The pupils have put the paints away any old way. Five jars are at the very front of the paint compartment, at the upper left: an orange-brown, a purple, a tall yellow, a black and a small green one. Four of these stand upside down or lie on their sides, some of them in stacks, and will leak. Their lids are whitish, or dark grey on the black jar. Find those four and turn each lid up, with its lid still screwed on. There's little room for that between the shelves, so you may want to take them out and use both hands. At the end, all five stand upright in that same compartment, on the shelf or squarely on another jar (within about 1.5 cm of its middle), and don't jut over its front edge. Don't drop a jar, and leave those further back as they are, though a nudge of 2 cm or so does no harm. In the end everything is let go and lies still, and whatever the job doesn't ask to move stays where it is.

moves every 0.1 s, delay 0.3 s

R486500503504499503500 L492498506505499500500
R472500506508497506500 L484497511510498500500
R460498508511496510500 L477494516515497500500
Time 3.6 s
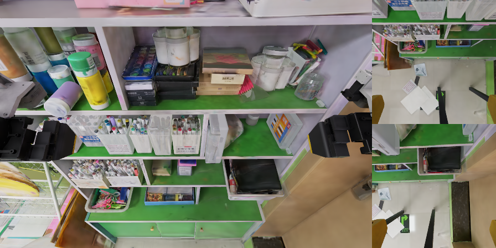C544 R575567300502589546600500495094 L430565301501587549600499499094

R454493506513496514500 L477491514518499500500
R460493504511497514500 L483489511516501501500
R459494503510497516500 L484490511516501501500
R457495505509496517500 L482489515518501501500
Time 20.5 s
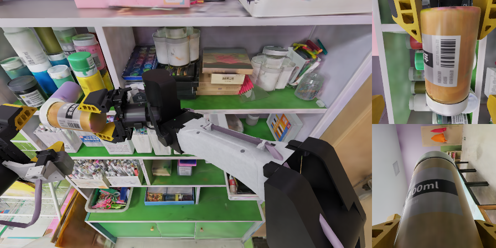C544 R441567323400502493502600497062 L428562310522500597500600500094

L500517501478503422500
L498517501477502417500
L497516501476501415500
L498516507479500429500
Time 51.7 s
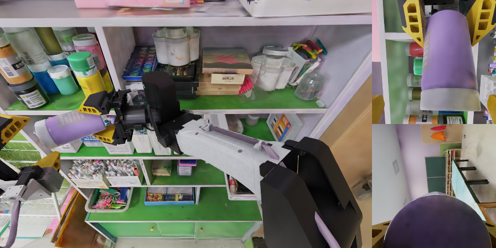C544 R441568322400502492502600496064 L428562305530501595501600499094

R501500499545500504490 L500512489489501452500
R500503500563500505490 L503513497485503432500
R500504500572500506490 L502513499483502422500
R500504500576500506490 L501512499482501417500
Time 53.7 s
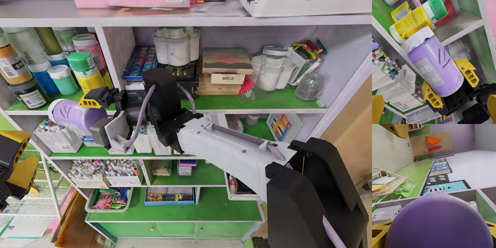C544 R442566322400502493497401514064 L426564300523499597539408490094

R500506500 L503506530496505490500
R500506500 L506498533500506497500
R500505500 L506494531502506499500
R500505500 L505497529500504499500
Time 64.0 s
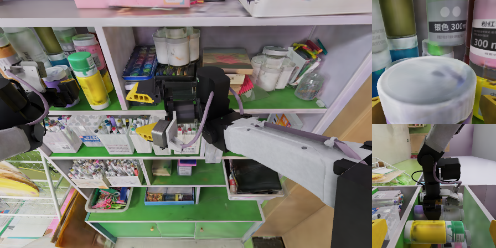C544 R468566324400501493499400503094 L398570374502494600600503498080

L502503479
L502496466
L502482458503501501500
L499478463504501502500
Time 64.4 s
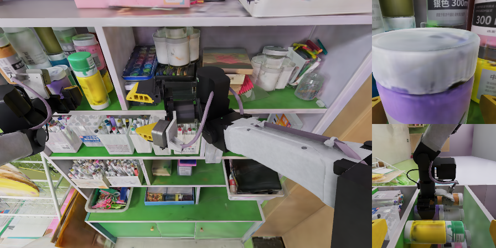C544 R468566324400501493499400503094 L399576372502500600600500498080

L498481462504501502500
L501487460503502501500
L501490463
L516477467502502501500
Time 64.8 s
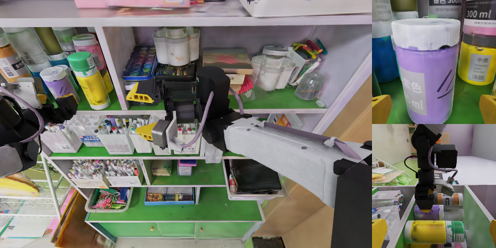C544 R468566324400501493499400503094 L399575361500501600600500500080

L532466469501503500500
L547455473501502500506
L555447480503502501506
L552450491502500500505
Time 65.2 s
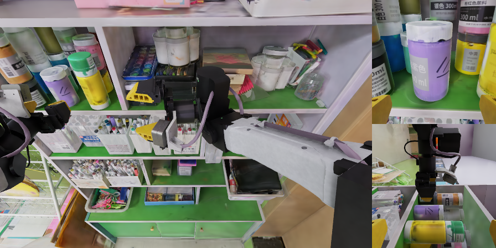C544 R468566324400501493499400503094 L401573349500502600600499500080

L544454499501497500500
L523461508504495500500
L505465510507495501500
L494475509506495501500
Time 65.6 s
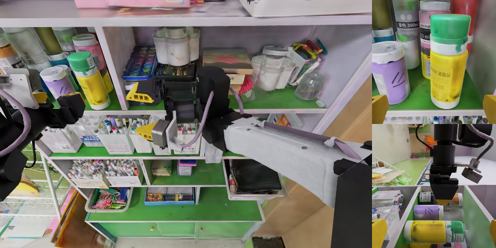C544 R468566324400501493499400503094 L421562343506506600600497494086

L495481511504497500500
L497484513503498500500
L498485513503499500500
L499485513503499500500
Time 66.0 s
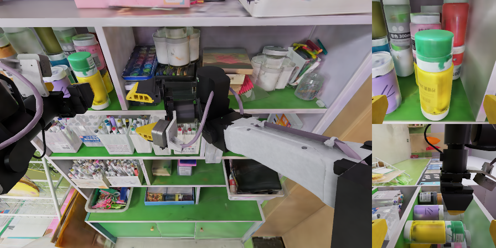C544 R468566324400501493499400503094 L425556346503505600600499497087

L499486510503500500500
L499486507503500500500
L499486505504500500500
L499485505504500500500
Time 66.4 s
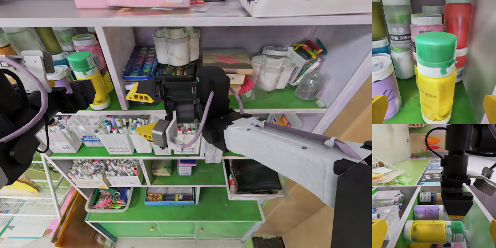C544 R468566324400501493499400503094 L425556349502505600600499498087

L499485504504500500500
L499486504503500500500
L499488503
L499492502
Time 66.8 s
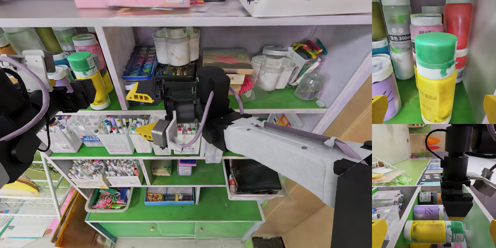C544 R468566324400501493499400503094 L425556349502505600600499498087

L500498501
hold
hold
hold
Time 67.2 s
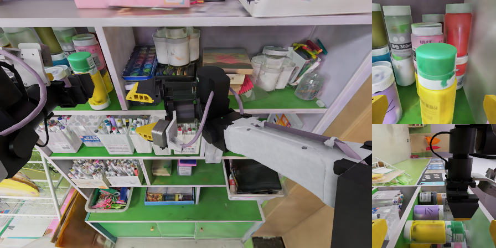C544 R468566324400501493499400503094 L425553350502502600600499498087

L500500513
L500500525
L500502533
L500503533
L499500530
L500498527
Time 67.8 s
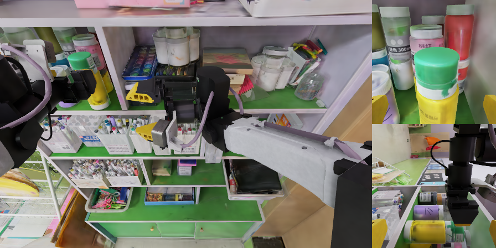C544 R468566324400501493499400503094 L425553357503503600600499497087

L500498525
L500499525
L500501516
L500502508
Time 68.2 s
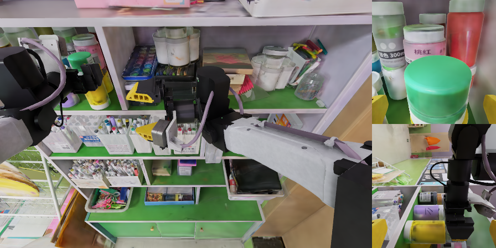C544 R468566324400501493499400503094 L425553366502503600600499498087

L500501502500499500460
L500500501500499500460
L500501500500500500481
L500501500500500500489
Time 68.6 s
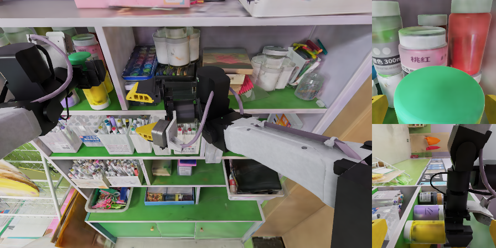C544 R468566324400501493499400503094 L425553371502502600600499498077

L500501500499500500489
L500501500499500500489
L500494500
L500489500
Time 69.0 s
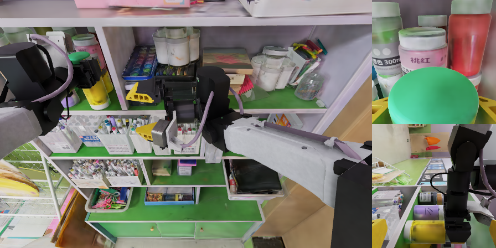C544 R468566324400501493499400503094 L425553371502502600600499498059

L500483499
L500477497
L500478482503500500490
L500481467504500500490
L501484468503500500490
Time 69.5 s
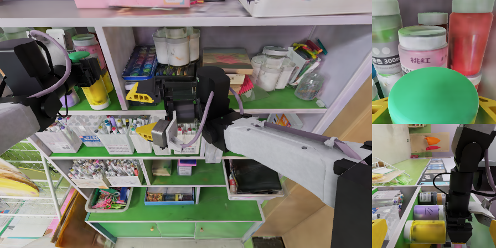C544 R468566324400501493499400503094 L425552372502506600600498498059

L502483459504500501490
L500487454503500501490
L499493459
L502496458502504501490
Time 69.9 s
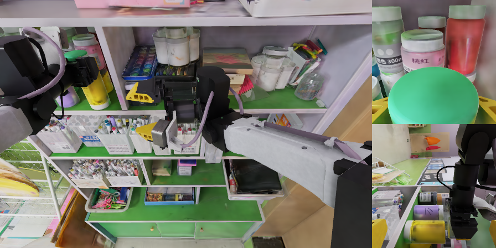C544 R468566324400501493499400503094 L426550367502505600600498498059

L507503455502509500490
L510507458501511500490
R492502500 L518509461502517500490
R483504500 L525513463502522500490
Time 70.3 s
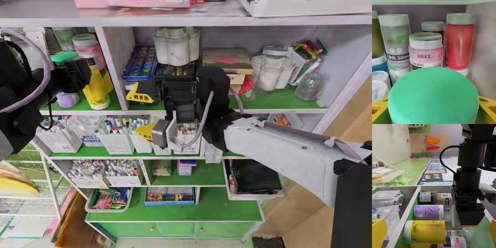C544 R468566324400501493499400503094 L425549355502504600600498498059

R485505501 L523513470501520500490
R480505499 L527516469500522500490
R479504500 L529517465501524501490
R483502501 L525514468501521501490
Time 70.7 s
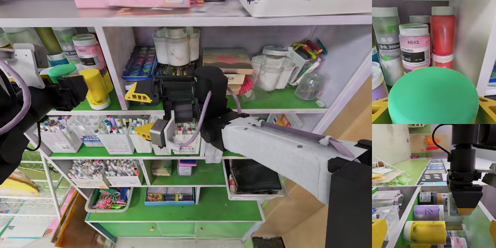C544 R467567324400501492499400503094 L428552345515503599599498485059

R490502501 L525513469502521501490
R496500502 L524513470502520500490
R498499501 L523515469501520500490
R498498501 L519512473500516500490
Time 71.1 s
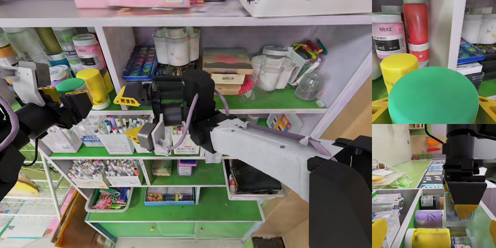C544 R461569324400502492498400504094 L435558338535502594594497465059

R498499501 L517509476500514500490
R498499500 L515507477501512500490
L513507479501511500490
L511508480501510500490
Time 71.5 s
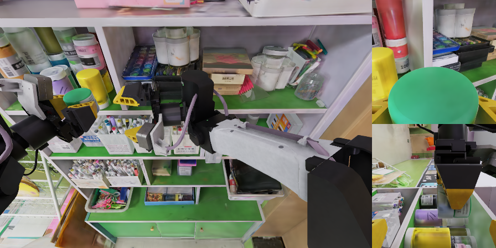C544 R461568324400501493498400503094 L440561333548502587587496452059

L510508482501509500490
L509508482500508500490
L509508482500507500490
L507507483500507500490
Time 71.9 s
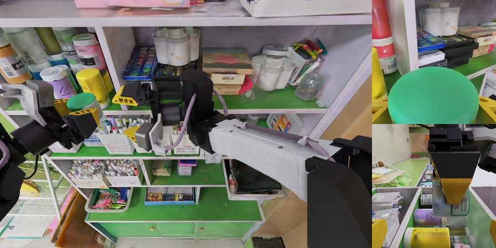C544 R460568324400501493498400503094 L442563330555501584584497445059

L506505485500505500490
L504503487500504500490
L503503488
L502503489
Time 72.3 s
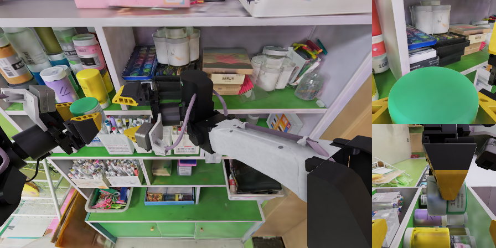C544 R460568324400501493498400503094 L444564328559501580580497441059

L502503490
L502502492
L502502495
L500501498
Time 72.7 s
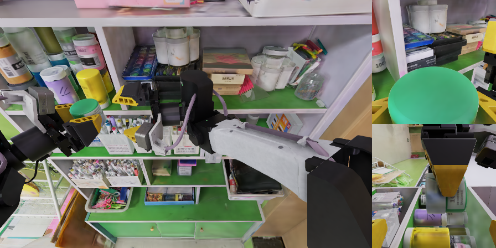C544 R460568324400501493498400503094 L444564326561501579579497439059

L500501499
hold
hold
hold
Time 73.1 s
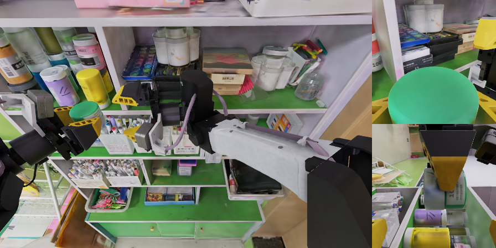C544 R460568324400501493498400503094 L445565325562501578578497438059

hold
R487498498501501500500
R475495496
R478495497
R479497499
R482499502
R482500504
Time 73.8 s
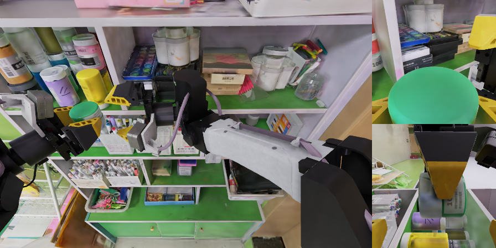C544 R454567322400501492499400502094 L445565325562501578578497438059

R484501501
R487500501
R490500502
R491500502
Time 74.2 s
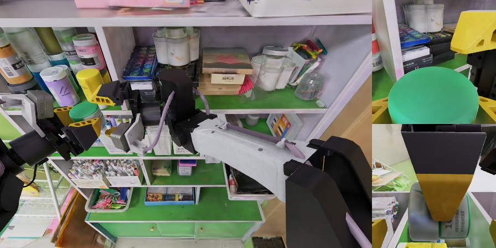C544 R449566322400501492499400502094 L445565325562501578578497438059

R491501502
R491501502
R491501501
R493501501
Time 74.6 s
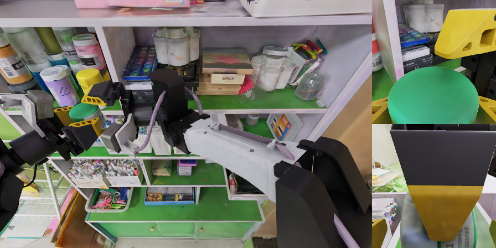C544 R445566322400501493499400502094 L445565325562501578578497438059

R495501501
R498501502
R500502503500501499460
R500502502500501499460
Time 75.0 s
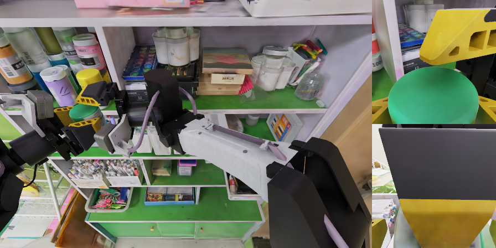C544 R442566322400501493499400501094 L445565325562501578578497438059

R500501502500500499468
R500501502500500500485
R500501502500500500488
R501502501500500500488
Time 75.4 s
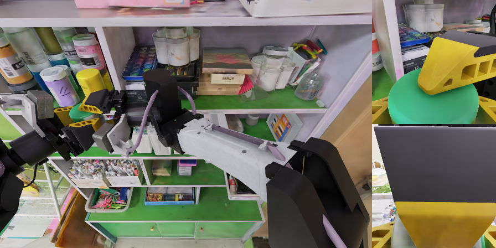C544 R442566322400502493498400502053 L445565325562501578578496438059

R501501501500500500488
R501501501
R500501501
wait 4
L500499500500500501528
L500499500500500501528
L500499500500500501518
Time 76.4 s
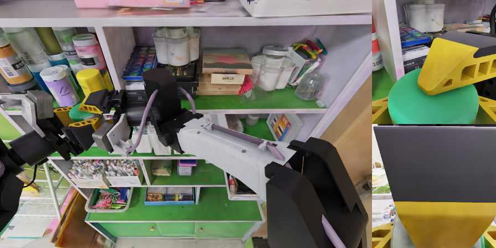C544 R442566322400502493498400502053 L445565325562501579579496438059

R502493498 L500501502
R503490497 L500501502
R502490497
R502491497
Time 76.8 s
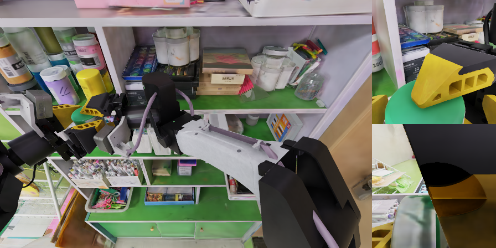C544 R441569323400503493497400504053 L445565324562501579579497438085

R502491497 L491499490
R502491498 L482499477
R503491498 L476498467
R502491498 L480501460501503500500
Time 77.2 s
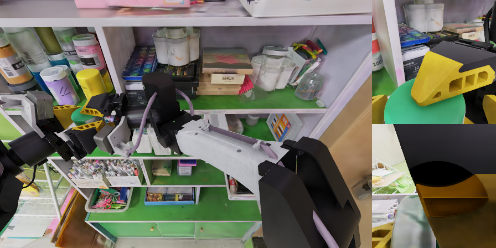C544 R441569323400503493497400504052 L444565324562501579579497438086

R502492497 L483509459499505498500
R502493498 L485512461497506497500
R501497499478500498490 L495511473496507496500
R500500500455500496490 L504510484496507496500
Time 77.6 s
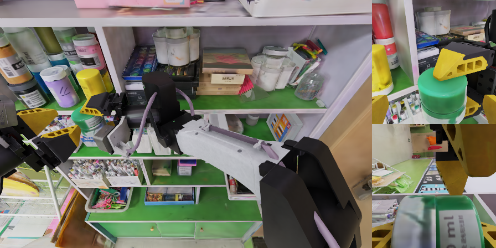C544 R441568323400502493497400503052 L434561316557499582582501443086

R500502500436500494490 L507510491496506496500
R500502500427500493490 L504510494496503497500
R500502500422500493490 L506510500496502497500
R499502500420500492490 L509508506498501498500
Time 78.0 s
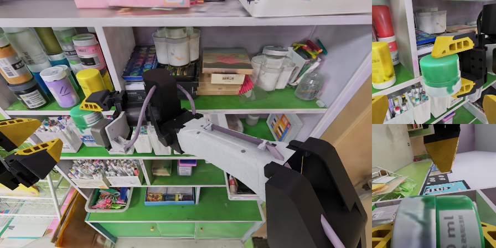C544 R441566322400502493497403524052 L430562309560499580580502440086

R499502500419500492490 L511506511
R500502500418500492490 L512506514
R500501501418500493490 L506507512498498498500
R500501501418500492490 L500507509498498498500
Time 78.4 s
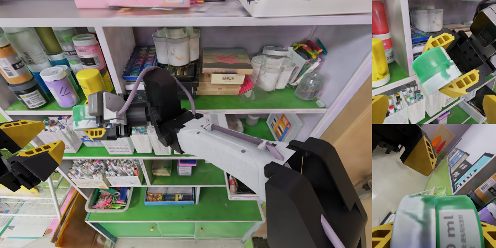C544 R441567322400502493493444582052 L432563309562500578578499438086

R499501500418500492490 L498507507498498499500
R499501500418500492490 L498507505
R499501501418500493490 L499505504
R499501501418500493490 L499505504
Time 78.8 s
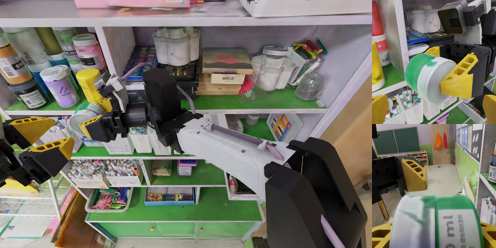C544 R441567322400502492493519598052 L435563311563499578578499437086

R499501501418500493490 L500504503
R499502501419500492490 L500503502
R499502501442500494490 L506501510503499499500
R499502501464500497490 L512500519506500499500
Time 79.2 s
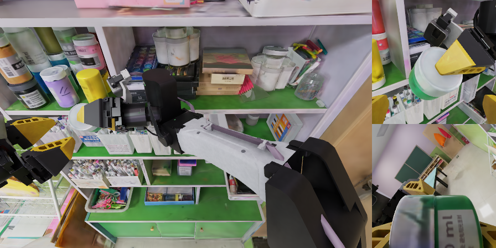C544 R441566322400501492498588547052 L435564312562500578578498438086

R499501501482500498490 L510504516502499496500
R499502501491500499490 L507507516497498493500
R500502501495500499490 L507504516498497495500
R500502502 L508502516499498496500
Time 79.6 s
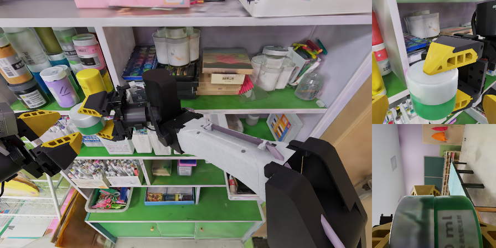C544 R441566322400501492501600503052 L438562315564496577577506437086

L505500513499498497500
L503497511
L503495509
L503493509
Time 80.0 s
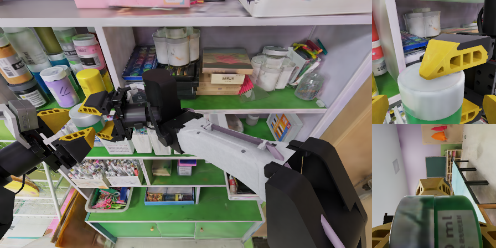C544 R441567322400502492502600497052 L442565321563495578578502437086

L503491509
L503490509
L504489509
L502489507
